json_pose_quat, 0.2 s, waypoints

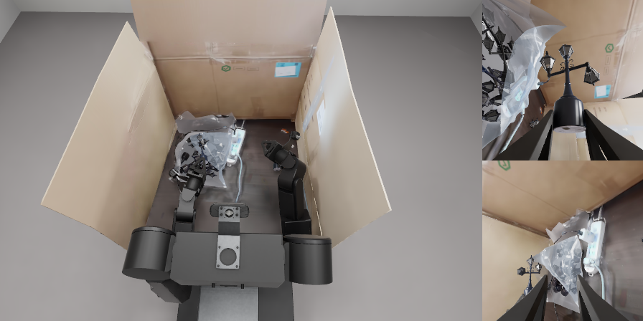R 463 -118 260, 75 55 -37, 6 -62 -79, 31. L 423 136 188, 97 -24 -1, -2 -12 99, 32. Camera -139 -39 1207, 49 2 -87, 2 -100 -1
{"right": {"position": [0.463, -0.118, 0.260], "rotation": [0.410, -0.813, 0.155, -0.382], "gripper": 0.031}, "left": {"position": [0.423, 0.136, 0.188], "rotation": [0.526, 0.588, 0.402, 0.465], "gripper": 0.032}}

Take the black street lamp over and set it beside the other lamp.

{"right": {"gripper": 0.032}, "left": {"position": [0.426, 0.103, 0.194], "rotation": [0.560, 0.597, 0.363, 0.445], "gripper": 0.000}}
